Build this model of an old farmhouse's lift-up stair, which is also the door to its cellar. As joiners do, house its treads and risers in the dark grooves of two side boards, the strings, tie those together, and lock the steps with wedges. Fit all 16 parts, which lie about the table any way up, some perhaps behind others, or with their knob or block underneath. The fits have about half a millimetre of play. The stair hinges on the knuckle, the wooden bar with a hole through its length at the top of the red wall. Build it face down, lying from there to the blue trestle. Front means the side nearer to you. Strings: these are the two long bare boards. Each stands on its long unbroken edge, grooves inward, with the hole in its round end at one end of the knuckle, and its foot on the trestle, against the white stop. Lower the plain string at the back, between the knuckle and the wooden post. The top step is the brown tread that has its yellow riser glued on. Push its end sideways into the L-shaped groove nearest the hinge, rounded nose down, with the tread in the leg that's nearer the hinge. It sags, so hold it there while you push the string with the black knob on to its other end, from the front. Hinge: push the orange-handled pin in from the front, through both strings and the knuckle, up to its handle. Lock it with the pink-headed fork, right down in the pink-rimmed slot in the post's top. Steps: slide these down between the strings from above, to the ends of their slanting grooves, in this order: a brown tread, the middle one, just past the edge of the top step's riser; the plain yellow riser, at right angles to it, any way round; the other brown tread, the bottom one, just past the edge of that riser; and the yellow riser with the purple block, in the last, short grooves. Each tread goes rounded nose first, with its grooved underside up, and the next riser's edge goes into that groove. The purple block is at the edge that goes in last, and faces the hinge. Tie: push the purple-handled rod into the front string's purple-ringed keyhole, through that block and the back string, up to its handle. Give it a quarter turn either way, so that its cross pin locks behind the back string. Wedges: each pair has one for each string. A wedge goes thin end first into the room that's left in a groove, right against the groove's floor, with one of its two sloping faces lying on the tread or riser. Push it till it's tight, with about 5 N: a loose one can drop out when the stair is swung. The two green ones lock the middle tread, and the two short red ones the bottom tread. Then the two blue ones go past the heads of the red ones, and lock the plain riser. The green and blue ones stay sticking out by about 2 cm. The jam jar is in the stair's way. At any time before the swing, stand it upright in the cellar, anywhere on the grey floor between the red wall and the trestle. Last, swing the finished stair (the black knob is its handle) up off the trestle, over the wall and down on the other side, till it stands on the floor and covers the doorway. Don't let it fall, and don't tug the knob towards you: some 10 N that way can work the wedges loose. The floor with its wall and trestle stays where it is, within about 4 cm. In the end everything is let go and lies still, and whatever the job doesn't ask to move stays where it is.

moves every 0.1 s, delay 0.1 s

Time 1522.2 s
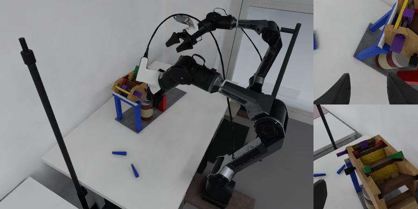C539 R518610479419535454456514588088 L495626407453576546515456589035

R494515503498500496500 L506503502502500497500
R494515502498500496500 L507503502501500497500
R494515502498500496500 L506503502501500497500
R494516502498500496500 L506503501501501497500
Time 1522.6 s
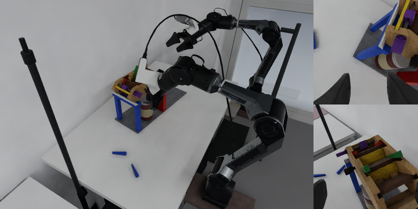C539 R518610479419535454456514589088 L495626407454576546514455588035

R494516503498500496500 L506503501
R494516502498500496500 L506503501
R493515502498500496500 L507503502
R493515503498500496500 L507503502
